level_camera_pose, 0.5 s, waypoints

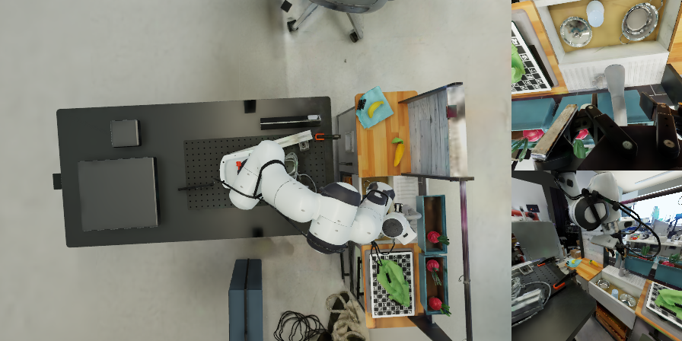R 590 1810 -260, 36 93 -3, 7 0 100, 60. Camera 2009, -1 100 -3, 100 1 0
R648952185536593497507500600060

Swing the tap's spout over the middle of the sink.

R632934185520598500499500600060
